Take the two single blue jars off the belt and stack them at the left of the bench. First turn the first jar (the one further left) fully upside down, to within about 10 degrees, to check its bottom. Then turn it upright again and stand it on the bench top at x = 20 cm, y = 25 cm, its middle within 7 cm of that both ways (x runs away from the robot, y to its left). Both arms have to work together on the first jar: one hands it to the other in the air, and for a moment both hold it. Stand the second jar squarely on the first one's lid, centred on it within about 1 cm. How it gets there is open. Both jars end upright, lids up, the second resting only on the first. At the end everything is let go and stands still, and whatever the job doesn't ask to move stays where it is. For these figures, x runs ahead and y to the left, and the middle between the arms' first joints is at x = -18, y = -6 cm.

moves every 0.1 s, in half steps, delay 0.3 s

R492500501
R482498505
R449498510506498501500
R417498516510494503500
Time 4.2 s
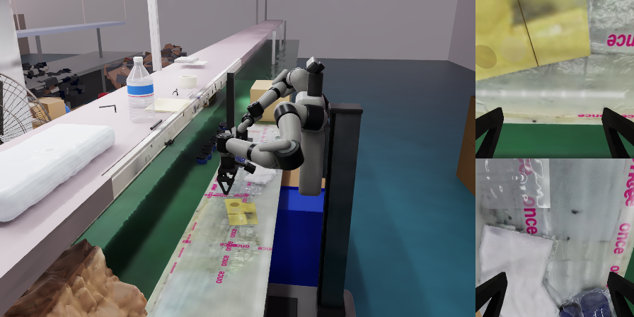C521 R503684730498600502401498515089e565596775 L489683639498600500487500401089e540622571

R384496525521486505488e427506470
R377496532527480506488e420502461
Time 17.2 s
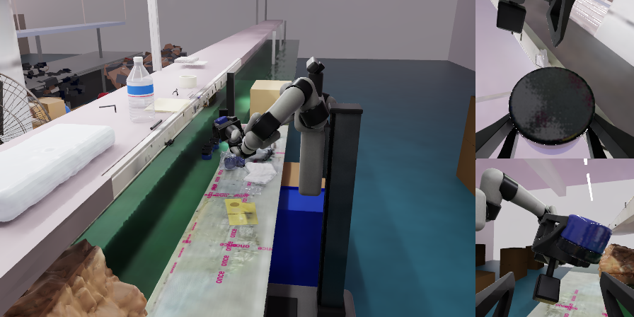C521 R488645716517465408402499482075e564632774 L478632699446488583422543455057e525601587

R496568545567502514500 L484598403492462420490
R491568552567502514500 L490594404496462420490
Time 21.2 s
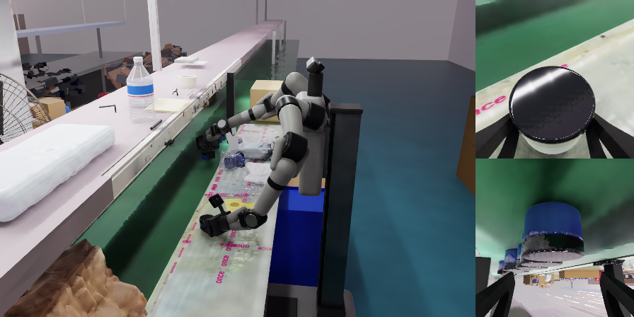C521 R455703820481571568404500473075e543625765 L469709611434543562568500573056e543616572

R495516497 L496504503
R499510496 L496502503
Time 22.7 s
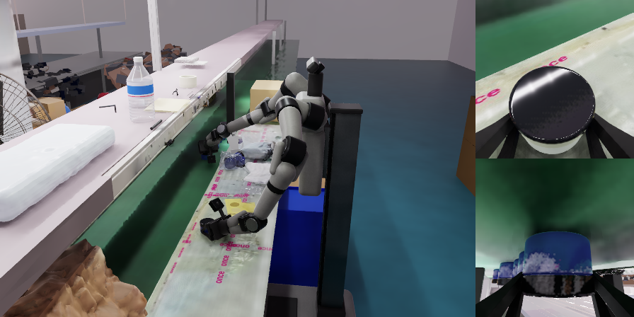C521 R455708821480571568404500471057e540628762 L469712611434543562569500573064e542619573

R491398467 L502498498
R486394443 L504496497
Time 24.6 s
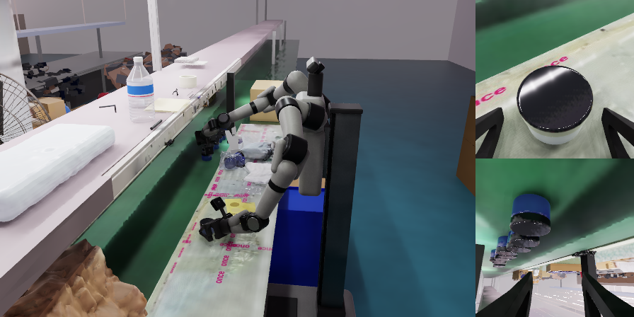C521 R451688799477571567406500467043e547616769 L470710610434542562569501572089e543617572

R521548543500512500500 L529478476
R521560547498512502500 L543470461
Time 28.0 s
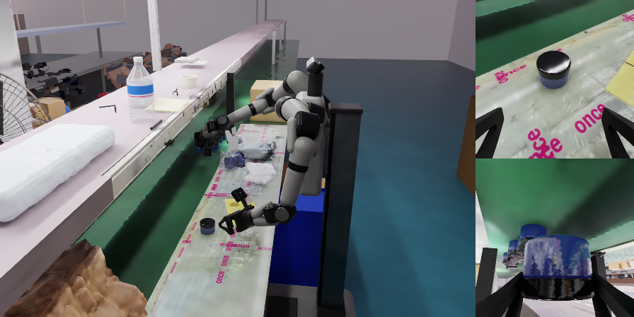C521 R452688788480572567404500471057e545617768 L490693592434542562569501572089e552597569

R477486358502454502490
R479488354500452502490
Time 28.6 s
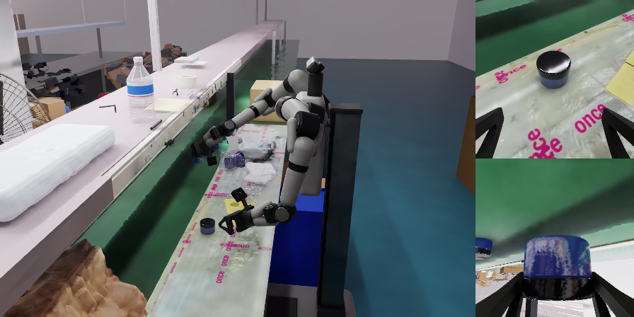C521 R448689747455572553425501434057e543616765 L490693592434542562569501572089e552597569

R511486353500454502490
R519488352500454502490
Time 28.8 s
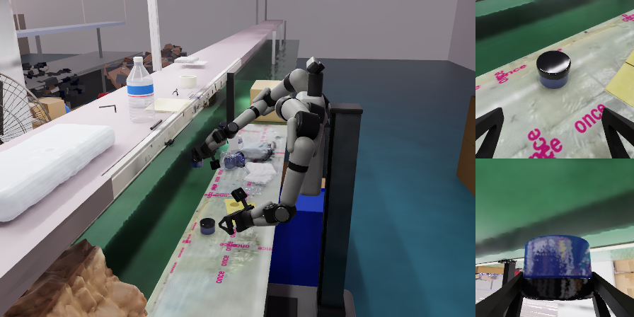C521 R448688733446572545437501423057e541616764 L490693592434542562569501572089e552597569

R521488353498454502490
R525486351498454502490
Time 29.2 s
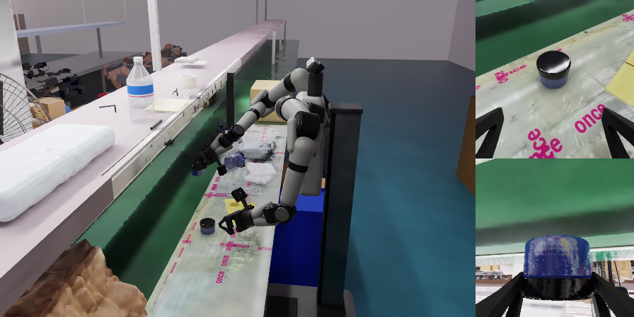C521 R453688705435572526463500407057e537617759 L490693592434542562569501572089e552597569

R529488350500454502490
R527488353500454502490e457498444
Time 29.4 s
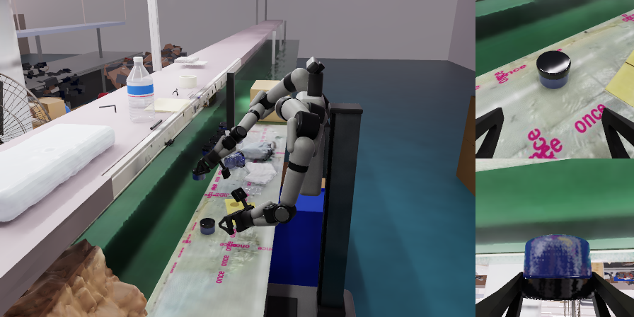C521 R455688691432572516478500402057e534619756 L490693592434542562569500572089e552597569

R527490353501454504490e458496437
R528490357501454504490
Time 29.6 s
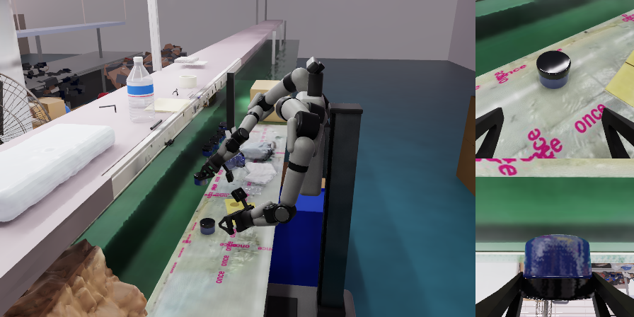C521 R459687676431572504494500400057e530620751 L490693592434542562569500572089e552597569

R529490352500456502490
R529492352500456502490
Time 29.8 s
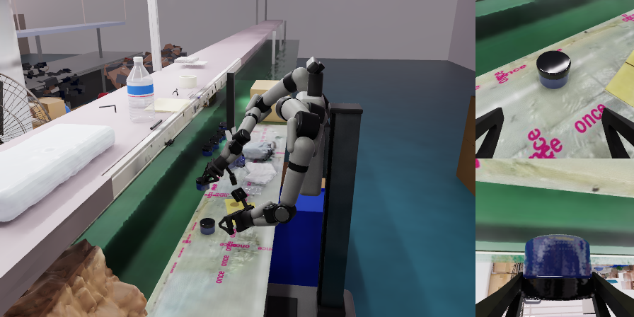C521 R462687661431572493509499400057e527620746 L490693592434542562569500572089e552597569

R525496353500462502490
R523502355500468502490
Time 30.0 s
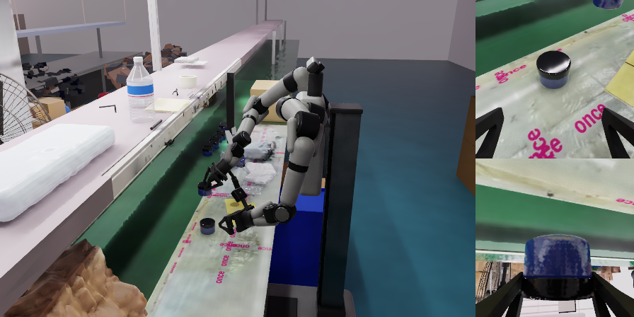C521 R465687647432572483524499403057e523621738 L490693592434542562569500572089e552597569

R514506375500480502490
R510510391498490502490
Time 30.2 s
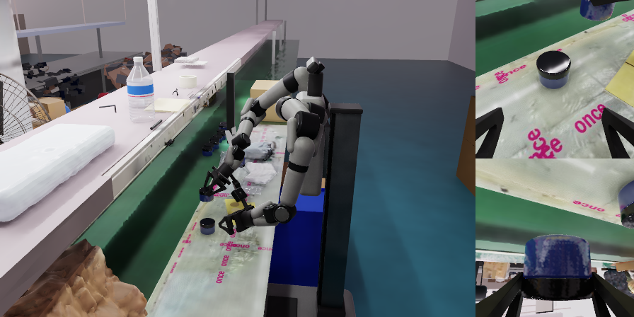C521 R467687633435571474537500407057e520622730 L490693592434542562569500572089e552597569

R504514429
R502514455e497500454
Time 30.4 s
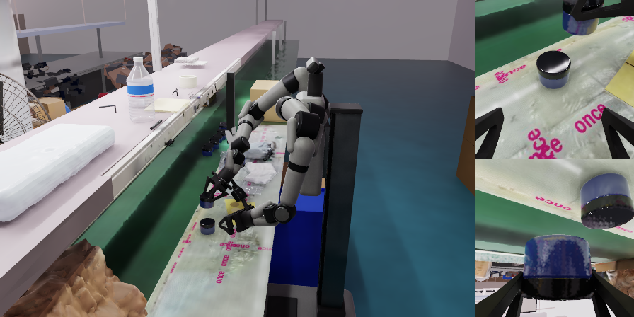C521 R468688621437571469543500410057e518624721 L490693592434542562569500572089e552597569

R499506480e497492476
R495502495
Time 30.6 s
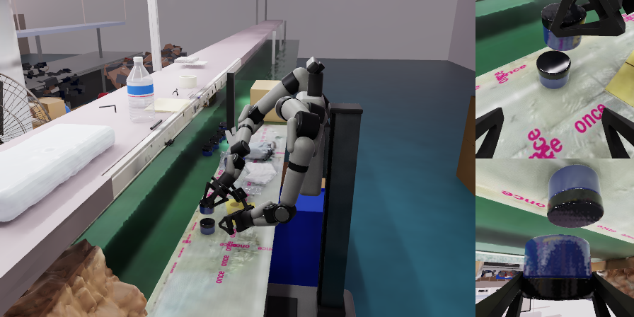C521 R469689613437571468544499410057e517626714 L490693592434542562569500572089e552597569

R496496499
R496496499
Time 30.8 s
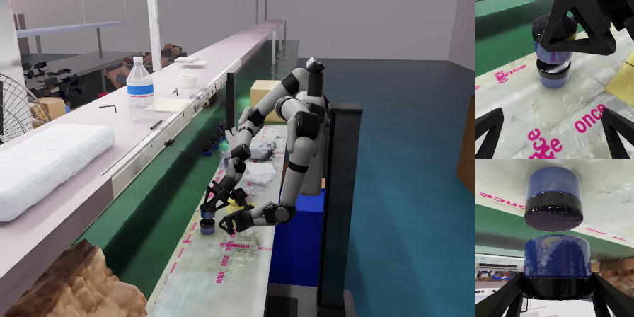C521 R470691611437571468545500411057e518627711 L490693592434542562569500572089e552597569

R496494499
R496494499
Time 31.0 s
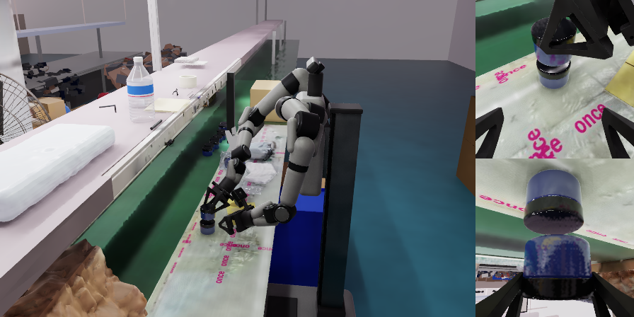C521 R469691611437571468545500411057e517627711 L490693592434542562569500572089e552597569

R498496500
hold
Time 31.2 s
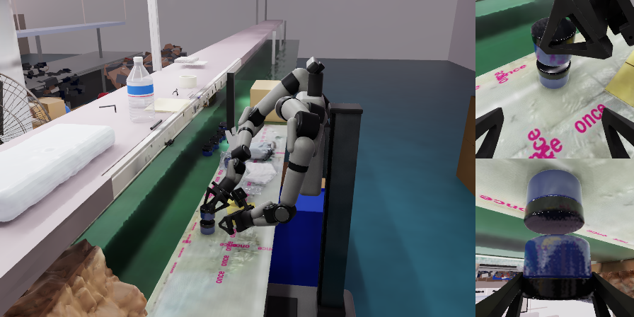C521 R469691611437571468545500411057e517626710 L490693592434542562569500572089e552597569

hold
hold
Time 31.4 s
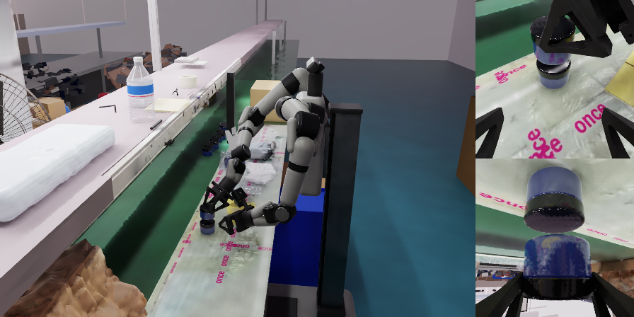C521 R469691611437571468545500411057e517626710 L490693592434542562569500572089e552597569

R500506502
R500512502
R501520504
R501524504
R502522502
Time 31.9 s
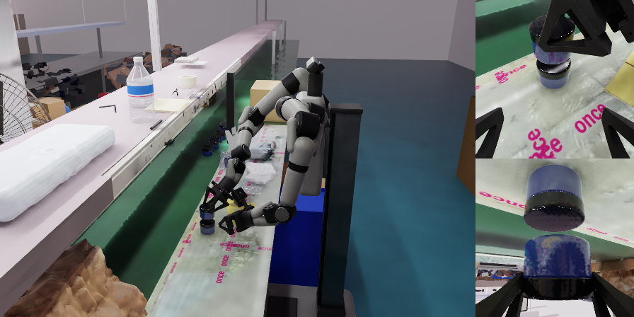C521 R469691611437570468545500411057e517626710 L490693592434542562569500572089e552597569

R502518500
R500510500
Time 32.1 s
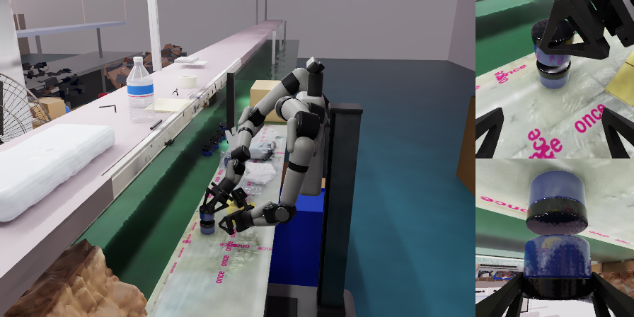C521 R469693611437571468545500411057e518627710 L490693592434542562569500572089e552597569

R502508500
R500504500
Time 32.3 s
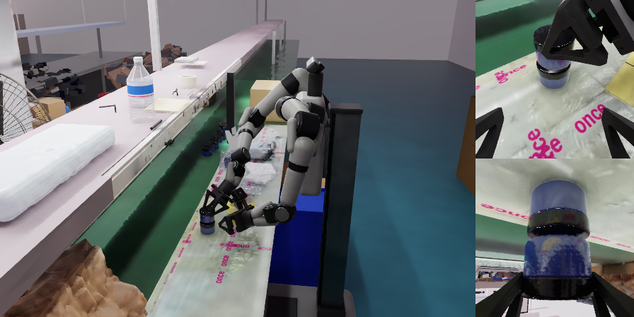C521 R469695611437571468545500411057e518628710 L490693592434542562569500572089e552597569

hold
hold
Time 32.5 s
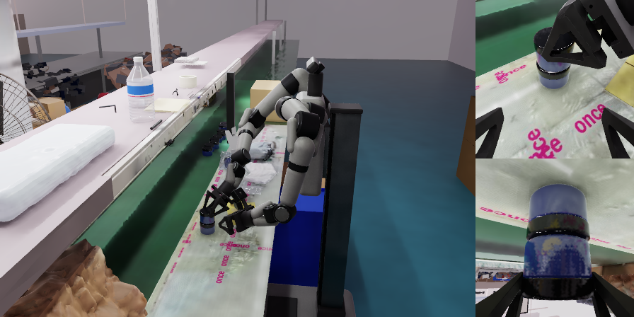C521 R469695611437571468545500411057e518628710 L490693592434542562569500572089e552597569

hold
R502500500500498500533
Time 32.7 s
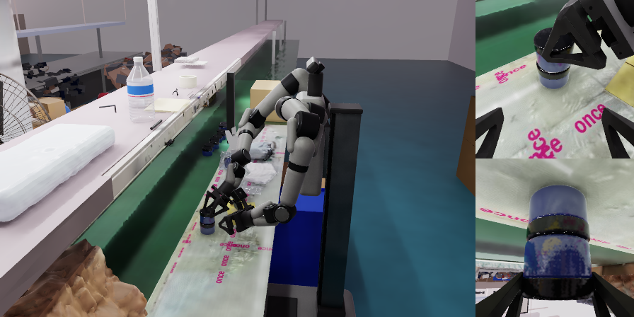C521 R469696611437571468545500411057e518628710 L490693592434542562569500572089e552597569

R502500500502498500533
R502500502502500500525
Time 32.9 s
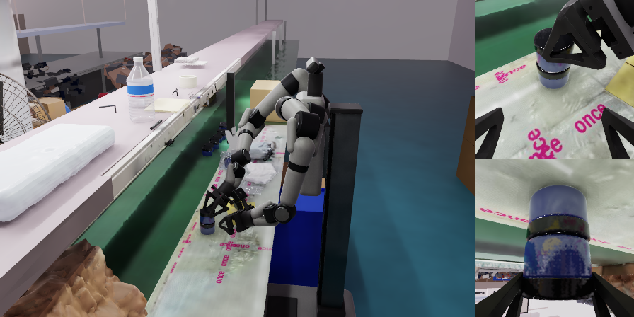C521 R469696611437571468545500411057e518628710 L490693592434542562569500572089e552597569

R502498500500500500506
R511482506
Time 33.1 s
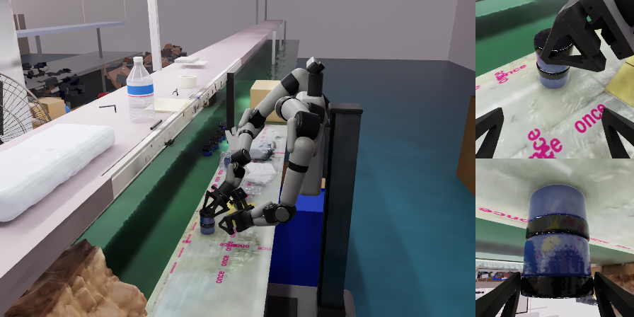C521 R469696611437571468545499411083e518628710 L490693592434542562569500572089e552597569

R520468515
R529450522
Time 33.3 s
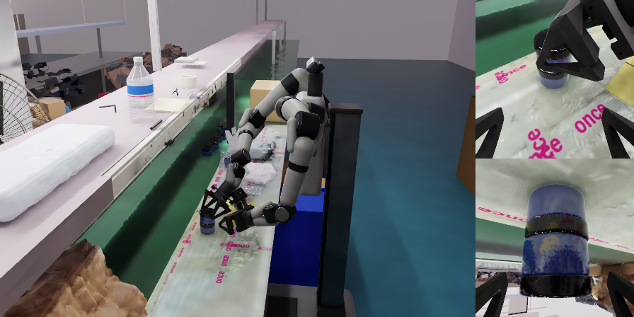C521 R469695611437571468545499411088e518628710 L490693592434542562569500572089e552597569

R531446530
R526446528
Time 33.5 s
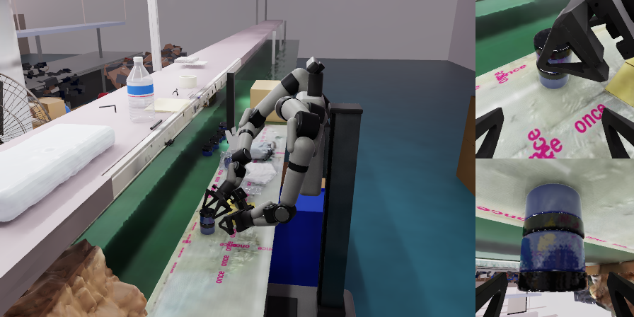C521 R472692611437570466547499412088e518627712 L490693592434542562569500572089e552597569

R522450527
R513468522
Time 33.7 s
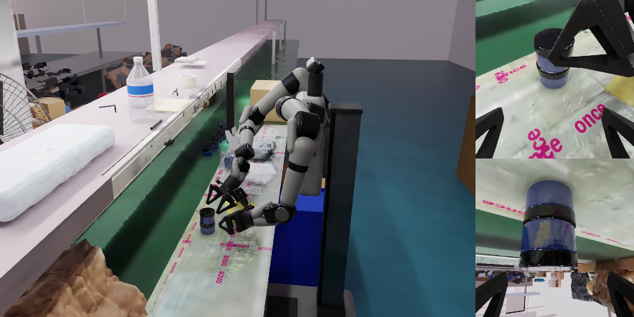C521 R476687613438571466547499412088e517625715 L490693592434542562569500572089e552597569

R504484516
R497494510
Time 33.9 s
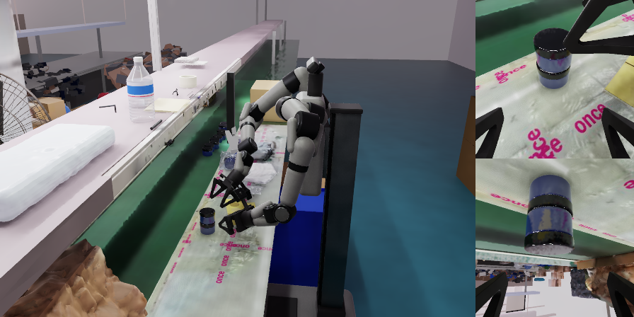C521 R479682614438570466547499412088e517622718 L490693592434542562569500572089e552597569

R497496508
R499496506
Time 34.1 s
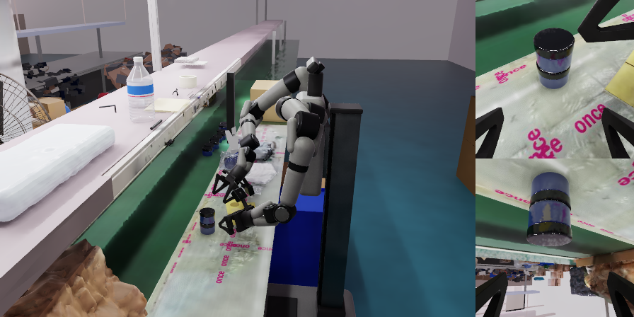C521 R480680615437570466547499412088e517621720 L490693592434542562569500572089e552597569

R497498507
R497498507
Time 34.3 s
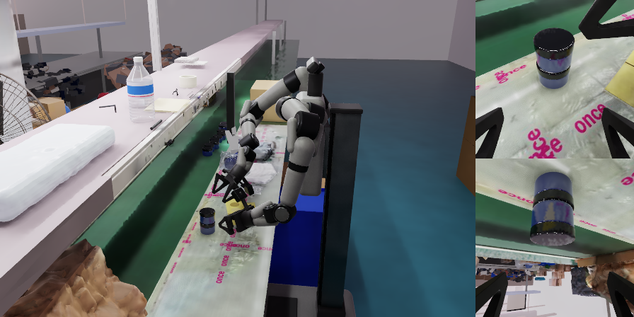C521 R480680616437570467547499412088e517621720 L490693592434542562569500572089e552597569

R497498507
R497498505
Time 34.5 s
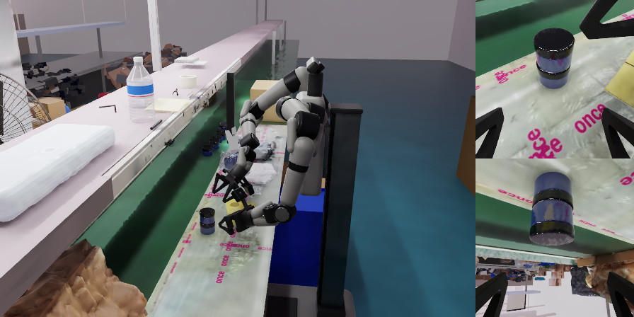C521 R480680616437570467547499412088e517621720 L490693592434542562569500572089e552597569

hold
hold
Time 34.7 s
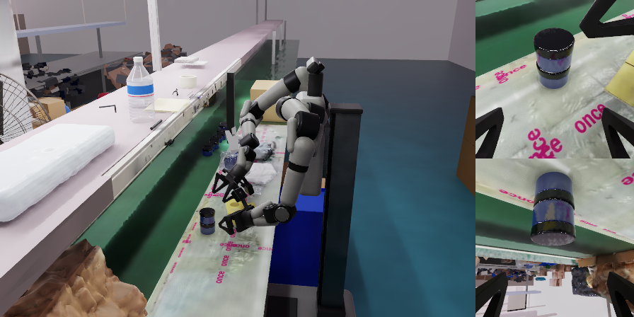C521 R480680616437571467546500411088e517621720 L490693592434542562569500572089e552597569

hold
hold
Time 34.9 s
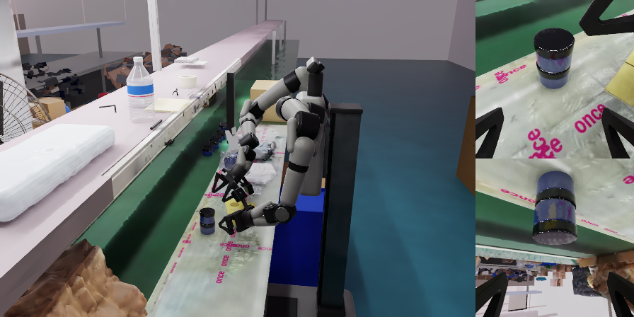C521 R479680616437571467546500411088e517621720 L490693592434542562569500572089e552597569

hold
hold
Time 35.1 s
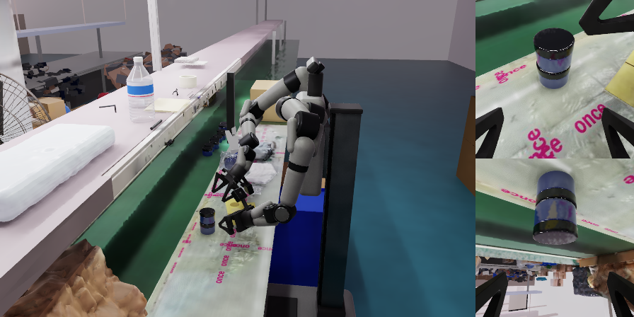C521 R479680616437571468546500411088e517621720 L490693592434542562569500572089e552597569

hold
hold
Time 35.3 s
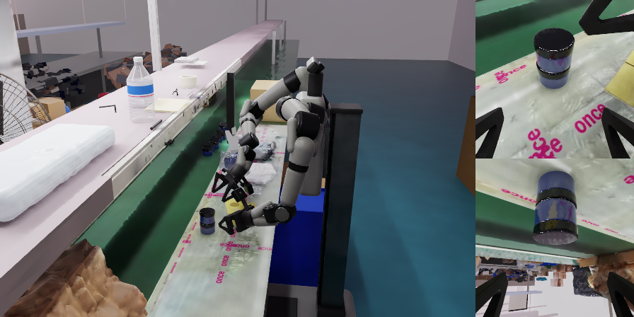C521 R479680616437571468545500411088e517621720 L490693592434542562569500572089e552597569

hold
hold
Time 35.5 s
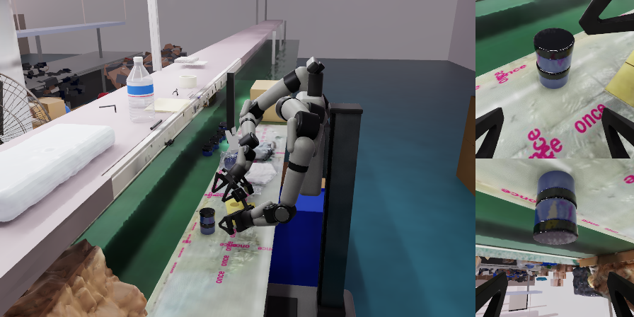C521 R479680616437571468545500411088e517621720 L490693592434542562569500572089e552597569

hold
hold
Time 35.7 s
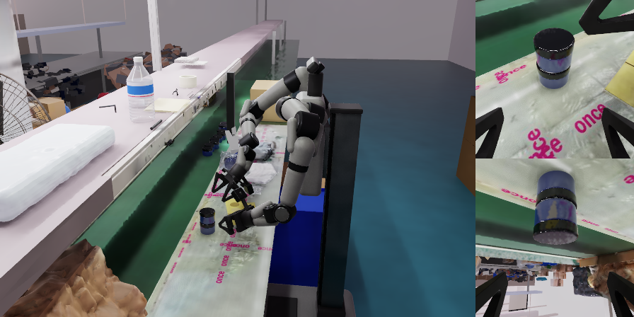C521 R479680616437571468545500411088e517621720 L490693592434542562569500572089e552597569

hold
hold
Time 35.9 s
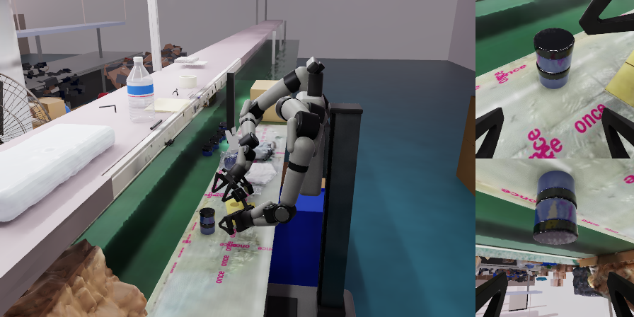C521 R479680616437571468545500411088e517621720 L490693592434542562569500572089e552597569

done
